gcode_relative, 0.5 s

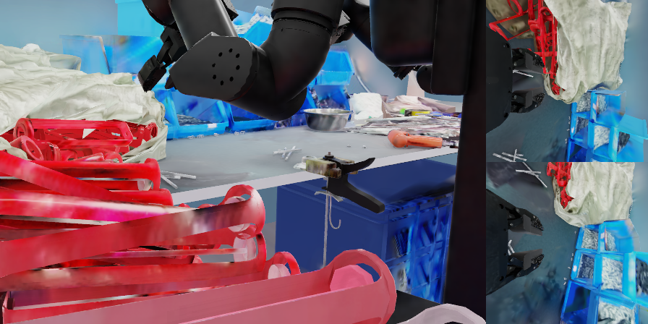R 440 -173 166, 71 15 -69, 15 -99 -6, 37. L 452 149 186, 76 -14 -63, -14 -99 5, 37. Camera -336 820 239, 63 -75 -21, -77 -64 1

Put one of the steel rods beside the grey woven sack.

T1 G91 G1 X-40.5 Y13.8 Z-9.0 A-4.3 B28.1 C-4.9 S20.2
T2 G91 G1 X-37.5 Y-38.3 Z-15.5 A4.1 B31.6 C4.6 S20.5
